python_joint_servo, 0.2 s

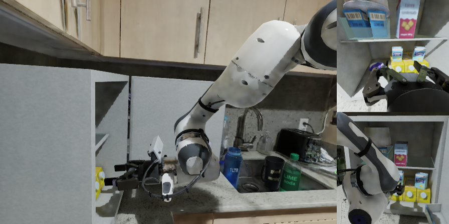R joints 21 16 -14 -133 142 123 23, 651 186 179, 77 62 -15, 62 -78 -2, 87. Camera 164 495 489, 63 -76 -17, -76 -65 6
arm.servo_j([0.359, 0.286, -0.241, -2.318, 2.472, 2.138, 0.395])
arm.gripper.move(0.087)

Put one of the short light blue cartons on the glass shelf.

arm.servo_j([0.380, 0.370, -0.225, -2.226, 2.539, 2.156, 0.357])
